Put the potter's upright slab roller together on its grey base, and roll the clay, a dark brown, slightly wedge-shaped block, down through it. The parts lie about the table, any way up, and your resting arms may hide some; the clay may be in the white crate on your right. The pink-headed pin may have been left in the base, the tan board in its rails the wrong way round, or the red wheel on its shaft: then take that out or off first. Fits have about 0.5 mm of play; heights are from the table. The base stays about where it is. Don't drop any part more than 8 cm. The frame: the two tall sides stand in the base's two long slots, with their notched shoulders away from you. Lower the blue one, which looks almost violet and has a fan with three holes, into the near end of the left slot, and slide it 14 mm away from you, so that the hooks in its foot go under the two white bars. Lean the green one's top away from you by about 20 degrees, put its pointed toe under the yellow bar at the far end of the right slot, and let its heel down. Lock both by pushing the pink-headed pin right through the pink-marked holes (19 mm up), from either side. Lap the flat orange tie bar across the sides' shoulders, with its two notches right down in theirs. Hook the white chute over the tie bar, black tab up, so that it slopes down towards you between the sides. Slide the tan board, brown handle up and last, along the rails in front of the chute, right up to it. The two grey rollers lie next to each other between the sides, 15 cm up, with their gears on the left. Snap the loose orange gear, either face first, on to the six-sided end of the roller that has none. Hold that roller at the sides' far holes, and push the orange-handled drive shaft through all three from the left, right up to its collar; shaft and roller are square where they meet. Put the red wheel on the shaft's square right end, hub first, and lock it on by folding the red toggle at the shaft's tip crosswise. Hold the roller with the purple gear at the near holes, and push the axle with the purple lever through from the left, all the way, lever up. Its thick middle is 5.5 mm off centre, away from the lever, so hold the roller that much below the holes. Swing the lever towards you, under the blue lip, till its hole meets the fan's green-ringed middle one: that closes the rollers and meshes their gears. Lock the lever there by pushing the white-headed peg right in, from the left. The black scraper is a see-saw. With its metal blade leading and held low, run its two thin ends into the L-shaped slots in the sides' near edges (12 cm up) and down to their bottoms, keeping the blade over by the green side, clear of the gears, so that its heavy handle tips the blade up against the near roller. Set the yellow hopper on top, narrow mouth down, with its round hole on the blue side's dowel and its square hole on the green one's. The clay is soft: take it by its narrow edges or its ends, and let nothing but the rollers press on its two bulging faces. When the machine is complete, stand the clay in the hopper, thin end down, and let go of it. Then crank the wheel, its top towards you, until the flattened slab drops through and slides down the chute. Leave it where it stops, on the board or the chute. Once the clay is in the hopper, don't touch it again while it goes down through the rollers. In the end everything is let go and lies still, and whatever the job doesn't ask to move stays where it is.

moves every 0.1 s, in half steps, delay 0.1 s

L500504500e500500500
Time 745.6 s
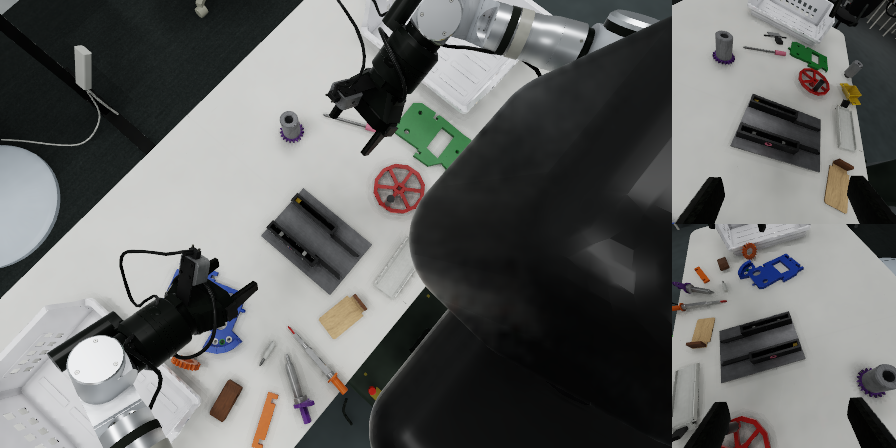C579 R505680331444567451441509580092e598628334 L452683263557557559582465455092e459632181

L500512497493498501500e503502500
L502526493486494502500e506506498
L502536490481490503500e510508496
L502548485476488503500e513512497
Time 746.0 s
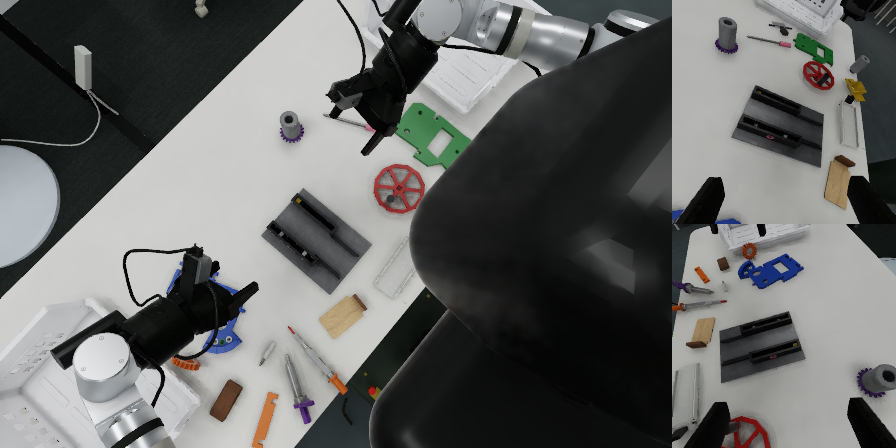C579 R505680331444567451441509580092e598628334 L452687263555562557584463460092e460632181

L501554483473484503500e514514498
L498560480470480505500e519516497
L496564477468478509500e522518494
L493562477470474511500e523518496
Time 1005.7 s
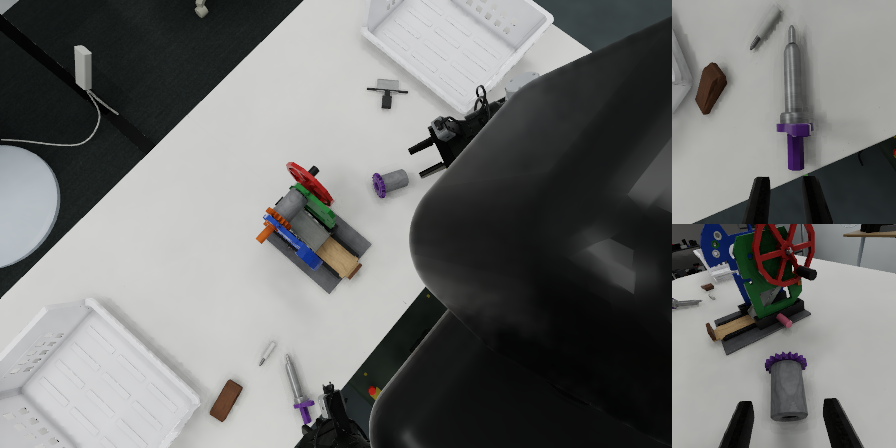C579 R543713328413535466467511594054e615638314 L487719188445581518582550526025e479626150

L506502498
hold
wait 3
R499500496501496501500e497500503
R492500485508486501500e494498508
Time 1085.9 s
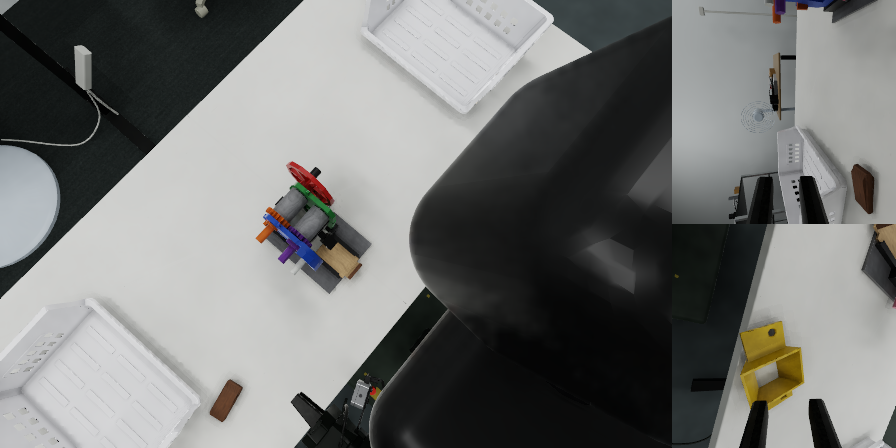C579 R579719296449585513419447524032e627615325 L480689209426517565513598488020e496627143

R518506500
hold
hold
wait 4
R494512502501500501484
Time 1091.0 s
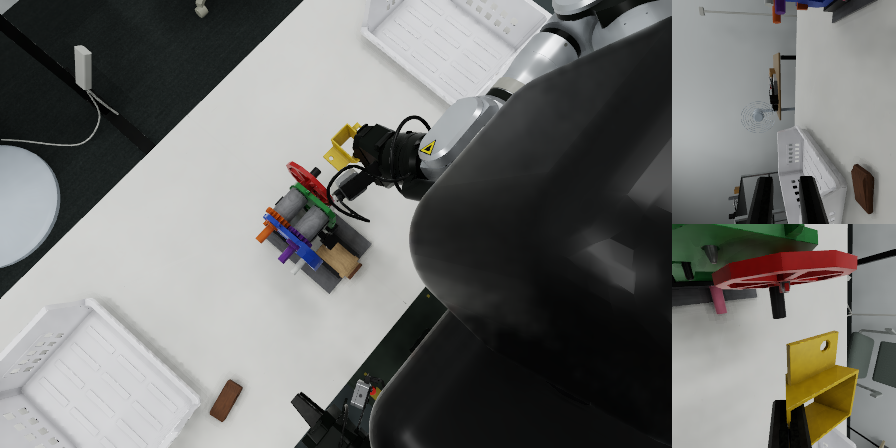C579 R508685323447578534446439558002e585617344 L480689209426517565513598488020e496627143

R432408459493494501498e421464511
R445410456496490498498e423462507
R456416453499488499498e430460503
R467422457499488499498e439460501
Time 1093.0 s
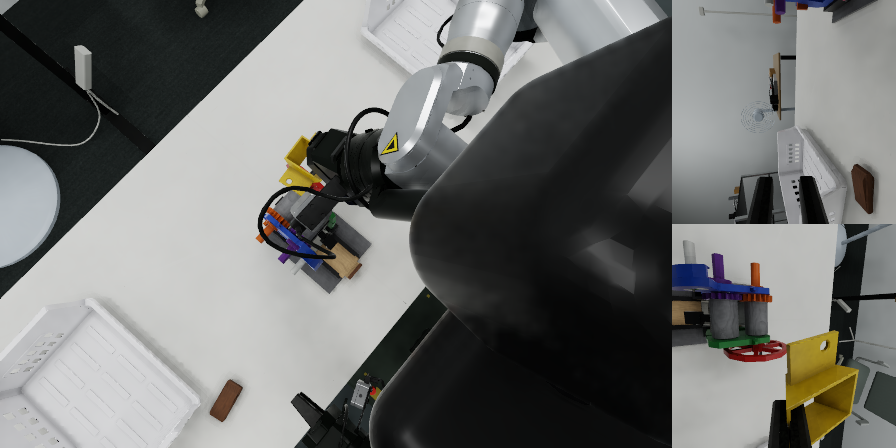C579 R493654303451584523433447552002e553600343 L480689209426517565513598488020e496627143

R464622441504514486498e401530430
R468622443509510489498e401526419
R474598459514506495498e421520423
R482560476513500499498e448512445
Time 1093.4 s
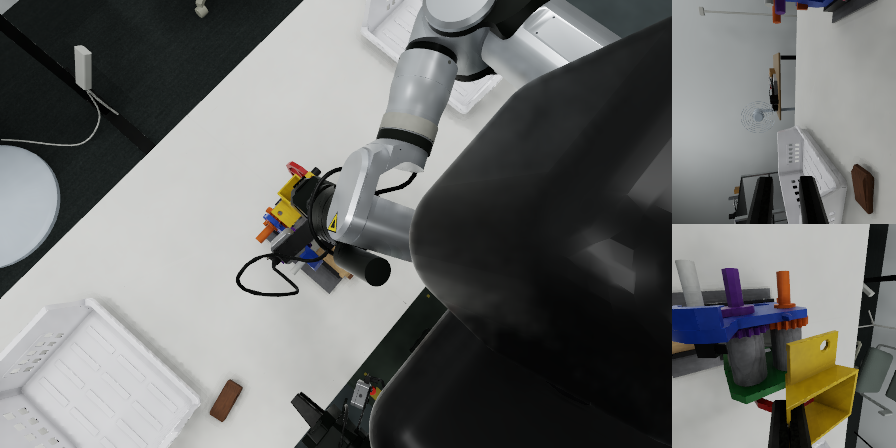C579 R486677294461587530436451558002e537605331 L480689209426517565513598488020e496627143

R489524488506498500498e477504475
R496504498
hold
hold
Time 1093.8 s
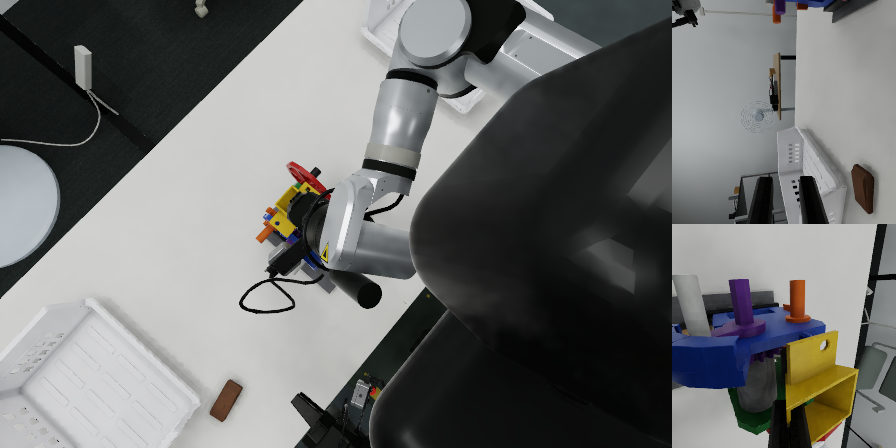C579 R485682291461586534435448556002e531606325 L480689209426517565513598488020e496627143

hold
R499504501
R499508501
R500510500
R501510499
R501510499
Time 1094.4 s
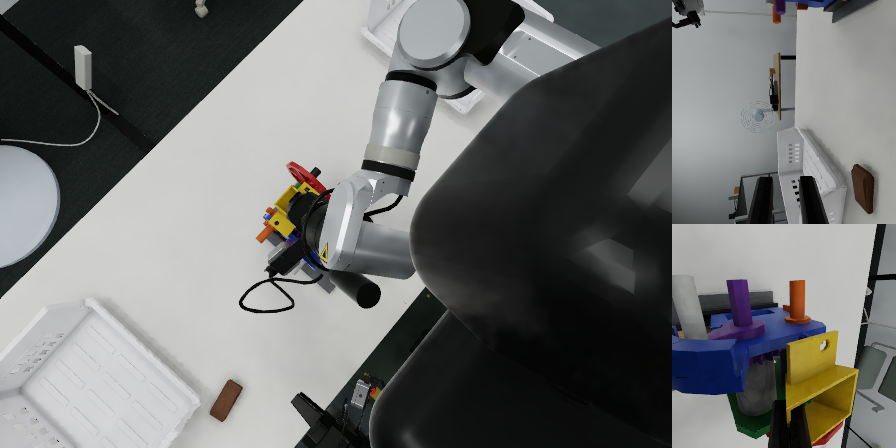C579 R484683291461585534435448556002e531606325 L480689209426517565513598488020e496627143

R503510500
R503512500
R501512499e495498494
R501510499e495496494
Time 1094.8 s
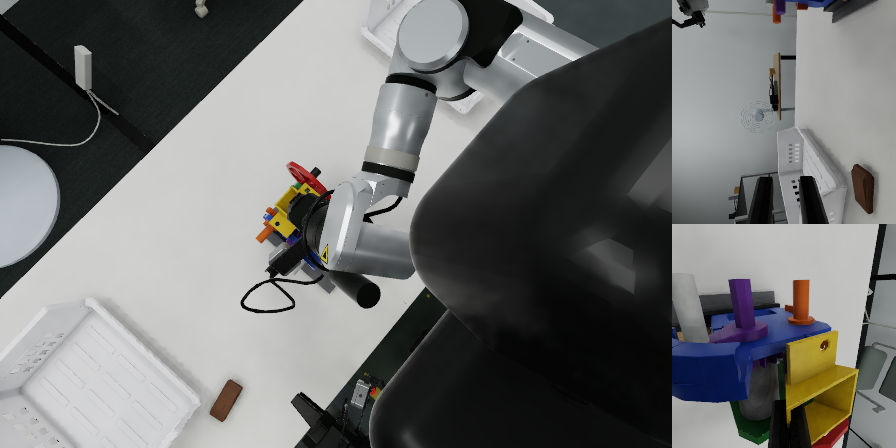C579 R484685291461586534436448556002e531607325 L480689209426517565513598488020e496627143

R499508501
R499508501
R500508500
R503510500
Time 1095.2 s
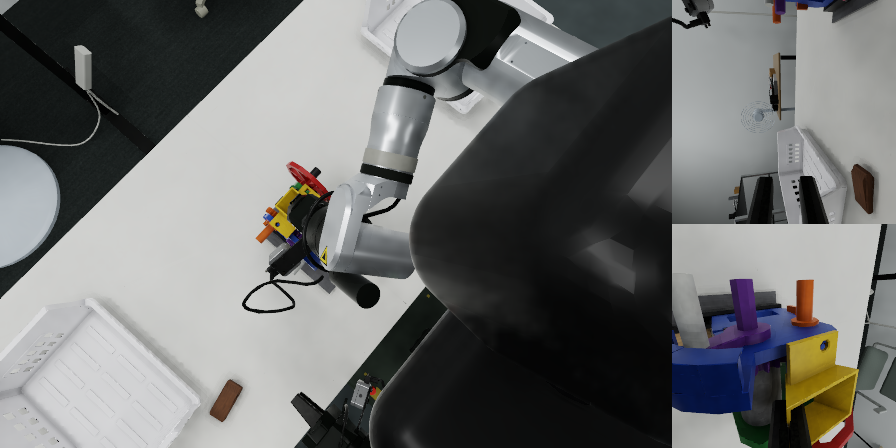C579 R484686291461585534435448556002e531607324 L480689209426517565513598488020e496627143

R503512500
R501512501
R501510501
R501506501
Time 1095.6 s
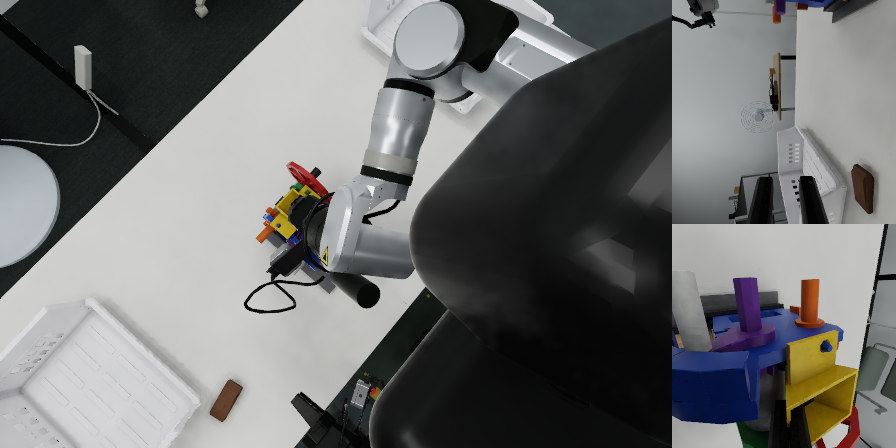C579 R484688291461586534435448556002e531608324 L480689209426517565513598488020e496627143

R500504500
hold
hold
hold
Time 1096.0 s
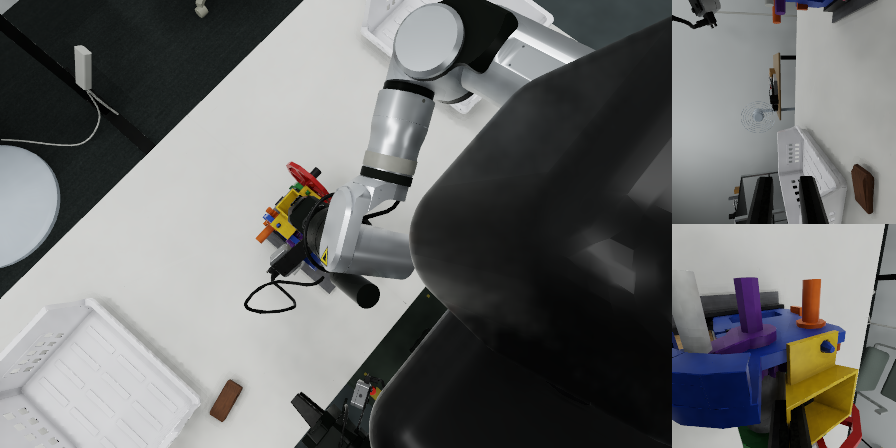C579 R484688291461586534435448556002e531608324 L480689209426517565513598488020e496627143

R500500500
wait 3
R500500500500500500514
R500500500500500500509
R500500500500500500505
hold
hold
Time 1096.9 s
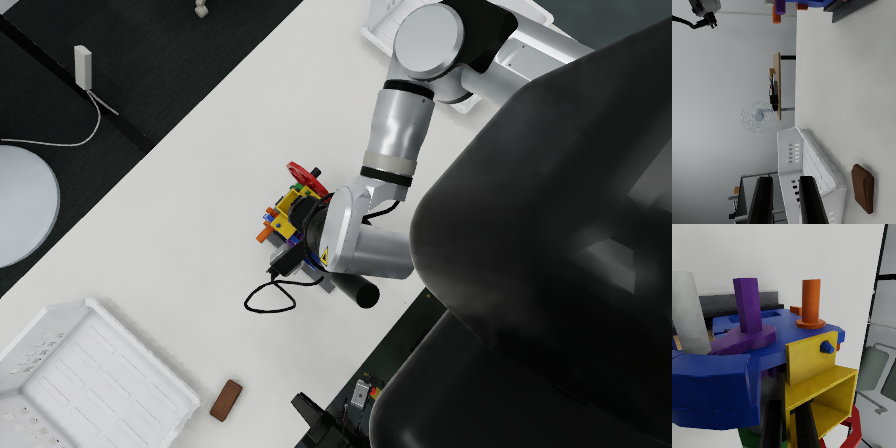C579 R484688291461586534435448556011e531608324 L480689209426517565513598488020e496627143

hold
R507482493
R516466485
R517456483
R517456483
R508472491
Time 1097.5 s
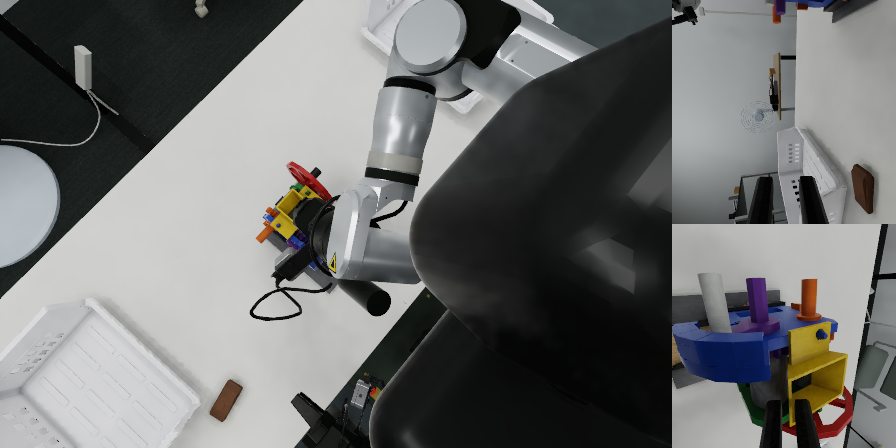C579 R488682289461586534435448556011e530606324 L480689209426517565513598488020e496627143

R500490497e493486498
Re496488498
hold
hold
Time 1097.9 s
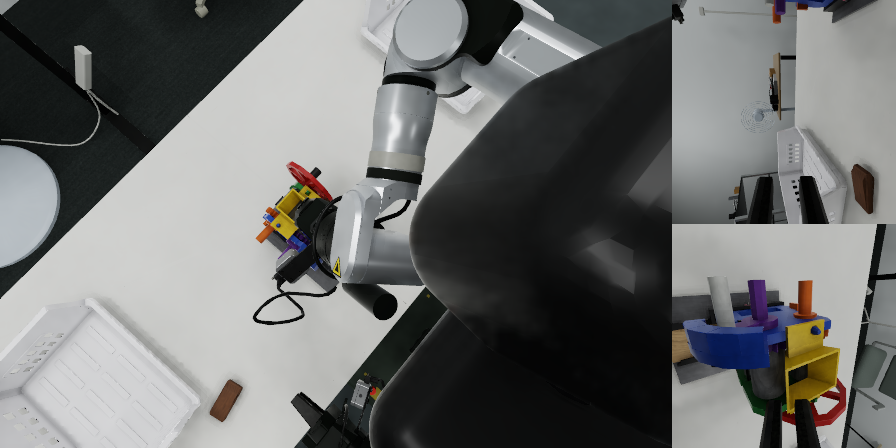C579 R488680288461586534436448556011e530604324 L480689209426517565513598488020e496627143

hold
R505500503497500500500e508502509
R516506515490498498500e535514533
R531510532483498496500e573530561
R548512554480500496500e609538577
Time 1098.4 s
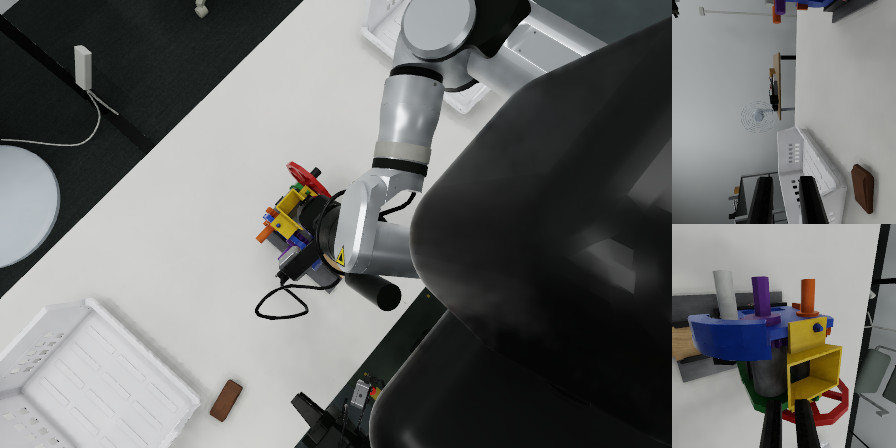C579 R491680290461588527433452557011e538606330 L480689209426517565513598488020e496627143

R560510570482500498500e634534579
R570506582489502499500e646524568
R572500584497502500500e641512551
R565498570501500499500e616500534
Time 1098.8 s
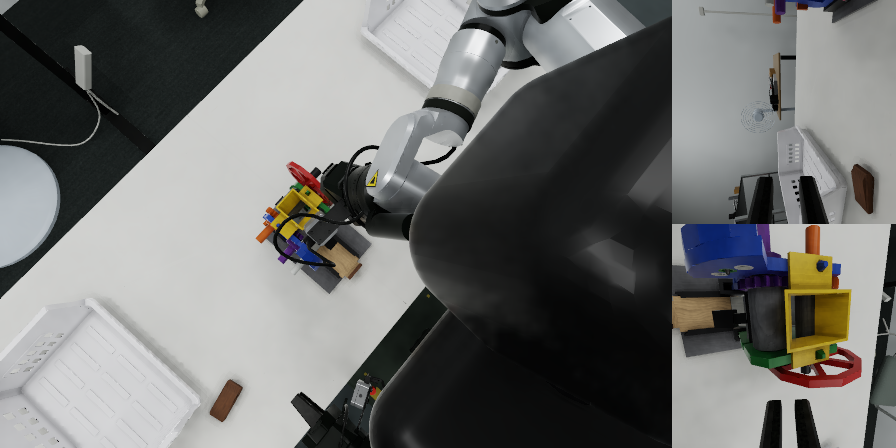C579 R501680303460590519432457559011e558611342 L480689209426517565513598488020e496627143

R544498547e575494519
R521500521e534496508
R505500506
hold
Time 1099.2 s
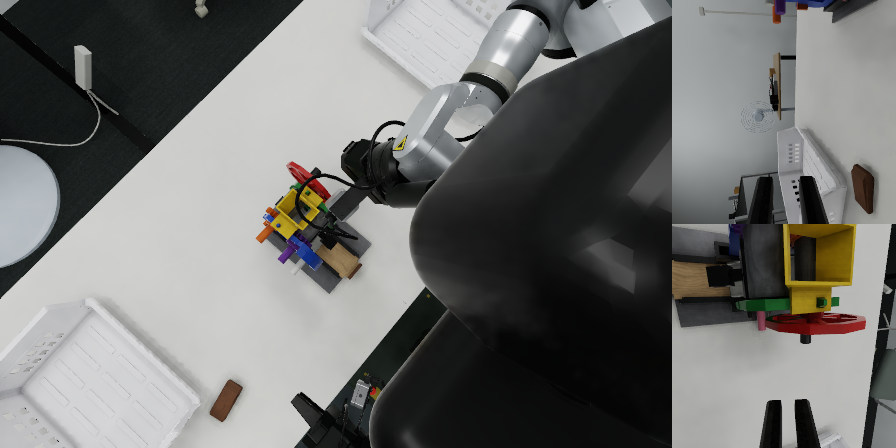C579 R508680310461590520432457559011e572610346 L480689209426517565513598488020e496627143

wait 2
L493502501501496499500e503504503
L474506501506488498500e504510507
L449508505514476495500e503520516
L423510507523466496500e501530523
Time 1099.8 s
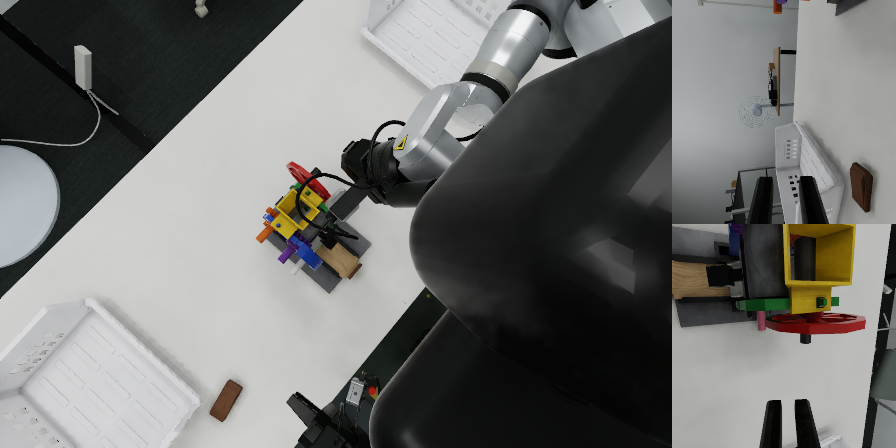C579 R508680311461590520432457559011e572610346 L476690209422517560515598492020e497628144

L403512506530456495500e501536531
L391514501539448492500e501540537
L386512495547442490500e500544543
L386512486553436490500e498544549
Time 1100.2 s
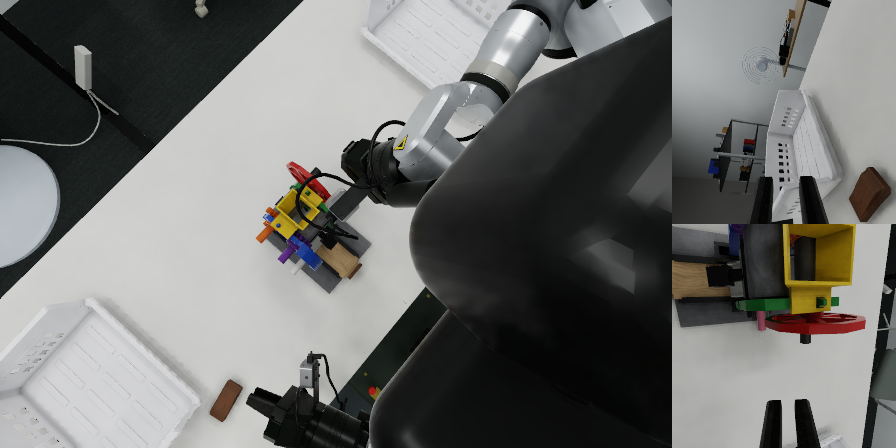C579 R508680311461590520432457559011e572610346 L456693208407511534520596522020e497635151

L395516478560430489500e499546557
L411522475567426491500e499546562
L428528473570424491500e499544568
L449536479573422492500e497538569
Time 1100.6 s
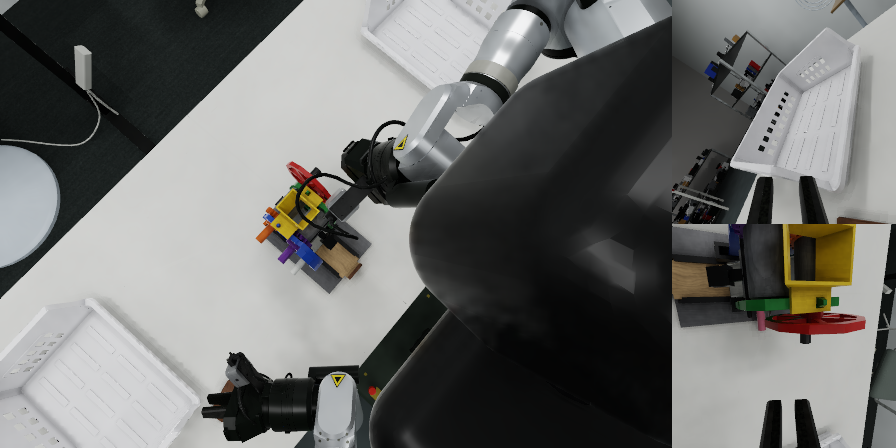C579 R508680310461590520432457559011e572610346 L436698202402515488502573569020e497644162

L473544484574422490500e497534569
L493552495571422490500e500530569
L511554506569424490500e500524569
L527554521563428490500e499520565
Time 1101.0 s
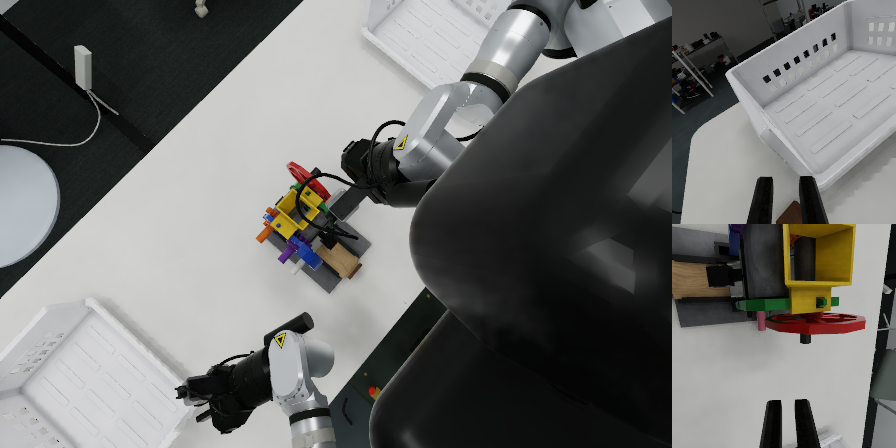C579 R508680310461590520432457559011e572610346 L432708199423539450459531586020e496651176

L538552533554434489500e501516561
L543546542549440489500e501512555
L543538545540448488500e501508547
L537528542533458489500e502506538
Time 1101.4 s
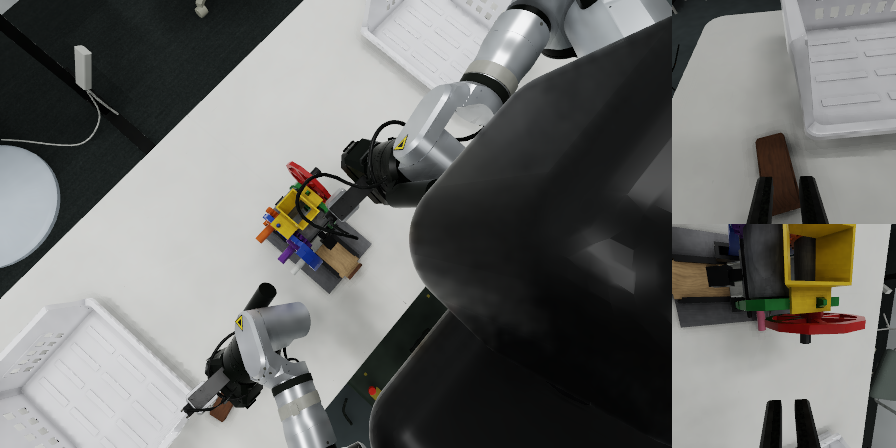C579 R508680310461590520432457559011e572610346 L440719205454566441424505565020e496654187

L529518536525470492500e501504528
L519510521513482494500e500502516
L508504509504492499500e499500508
hold
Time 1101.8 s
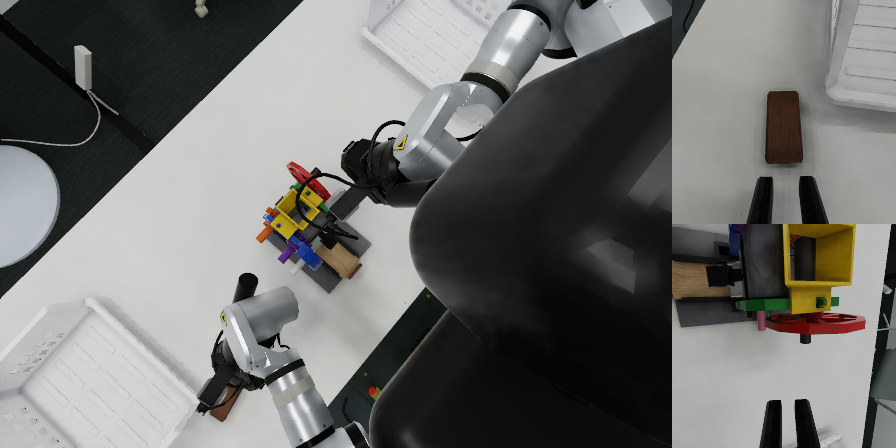C579 R508680310461590520432457559011e572610346 L445722211468576444413501550020e496654192

hold
hold
hold
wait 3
L498510494500500500538
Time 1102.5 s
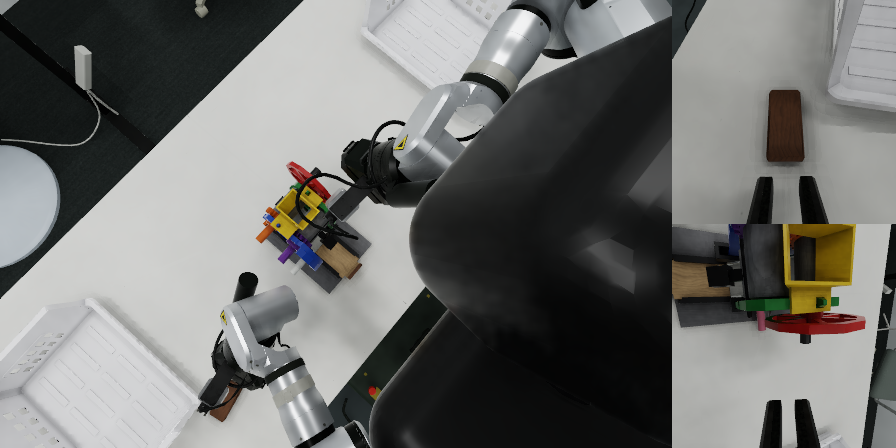C579 R508680310461590520432457559011e572610346 L445722211469576444413500549020e496654193

L492520488499500499538
L491524484499500499524
L492514488500500500505
L494514487
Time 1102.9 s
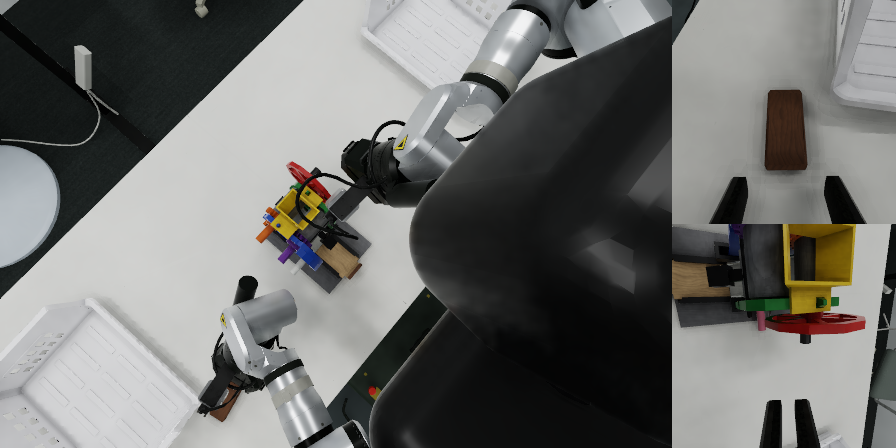C579 R508680310461590520432457559011e572610346 L444726209469576443413501550057e496654193

L491520484
L489522478e481494490
L492514485e481494490
L489512488
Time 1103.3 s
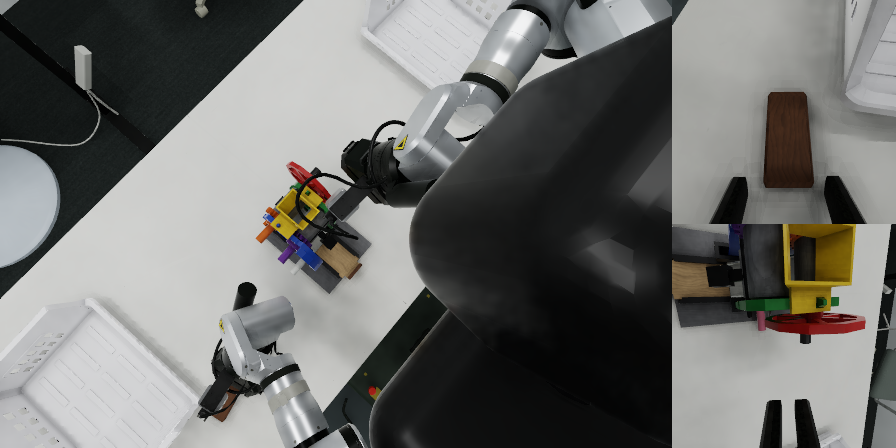C579 R508680310461590520432457559011e572610346 L443729206469576443413501549057e494654192

L491518487
L495512488499500501495
L496502496500500500495
L497500500500500500490
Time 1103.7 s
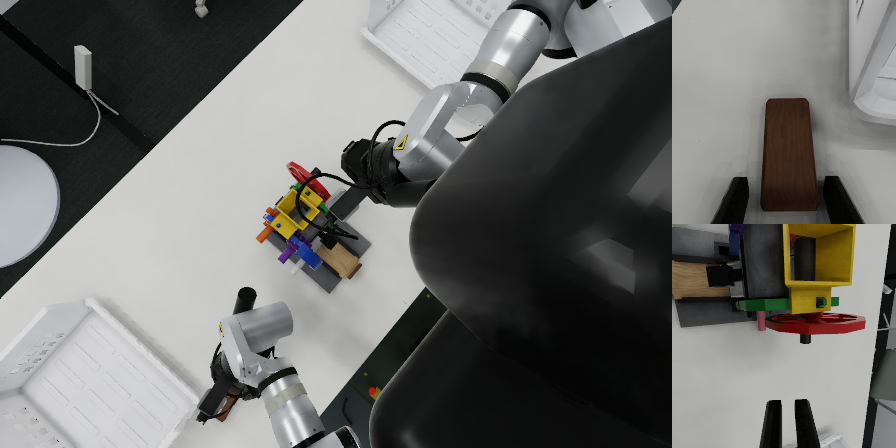C579 R508680310461590520432457559011e572610346 L442732204469576443413501549055e493654191

L497500500500500500490
L497500500500500500490
L499500501500500500490
L500500500500500500490
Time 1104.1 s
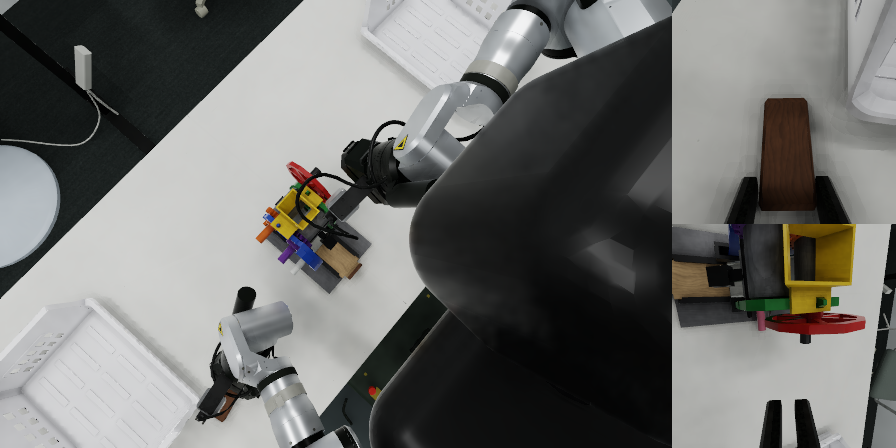C579 R508680310461590520432457559011e572610346 L442732204469576443413501549040e493654191

L500500500500500500490
L500500500500500500495
L500500500500500500495
L500478500500500500495
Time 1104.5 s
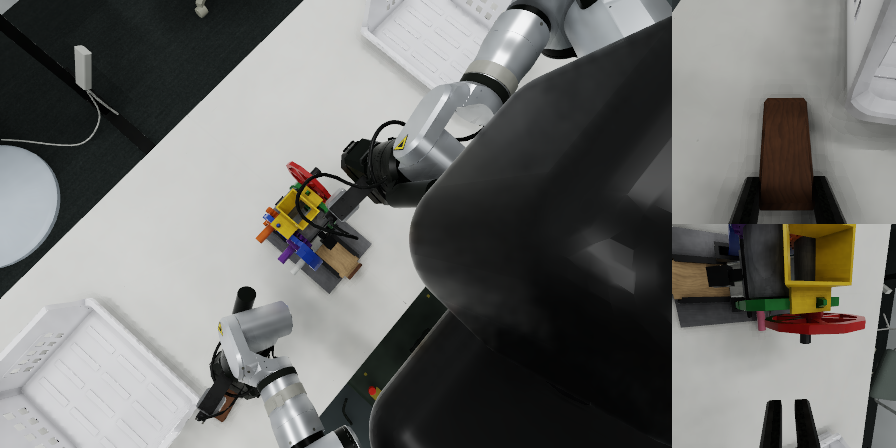C579 R508680310461590520432457559011e572610346 L442732204469576443413501549038e493653191

L500456500500500500505
L499422496
L500396494
L497434497
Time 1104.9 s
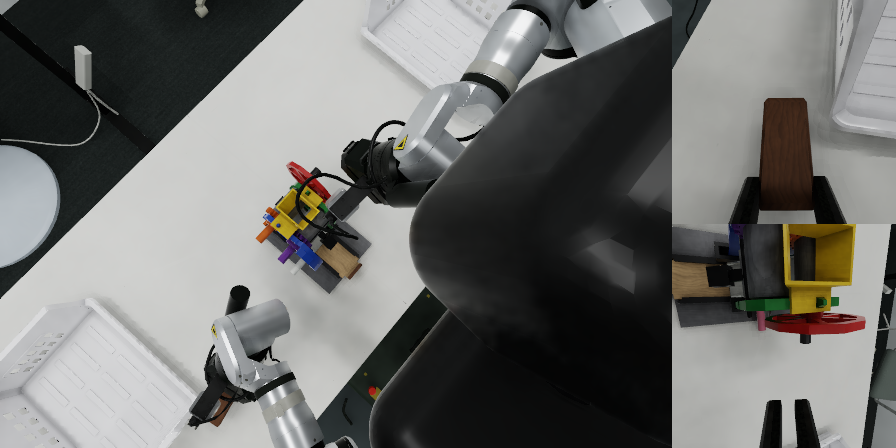C579 R508680310461590520432457559011e572610346 L442719204469576443413502550038e493653187

L499482499
L504502496
hold
hold
